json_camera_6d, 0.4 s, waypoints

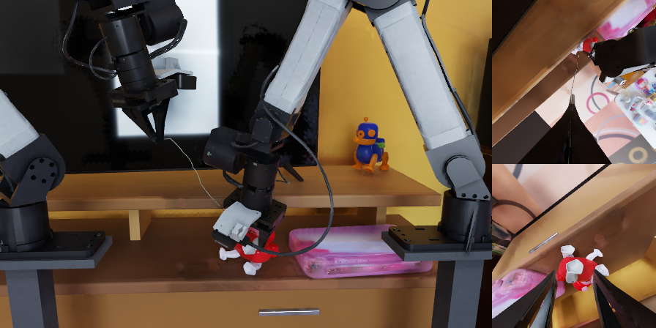R 7 145 752, -11 84 54, -86 -35 36, 52. L -152 -50 663, 20 87 46, 79 13 -60, 0. Camera 232, 0 -98 -21
{"right": {"position": [0.007, 0.145, 0.752], "rotation": [-0.491, 0.424, -0.761, -0.864, -0.350, 0.363], "gripper": 0.052}, "left": {"position": [-0.152, -0.050, 0.663], "rotation": [0.580, -0.482, 0.657, 0.789, 0.131, -0.600], "gripper": 0.000}}

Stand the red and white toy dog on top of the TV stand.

{"right": {"position": [0.007, 0.156, 0.762], "rotation": [-0.512, 0.428, -0.744, -0.853, -0.357, 0.381], "gripper": 0.052}, "left": {"position": [-0.152, -0.050, 0.663], "rotation": [0.580, -0.481, 0.658, 0.789, 0.131, -0.600], "gripper": 0.000}}
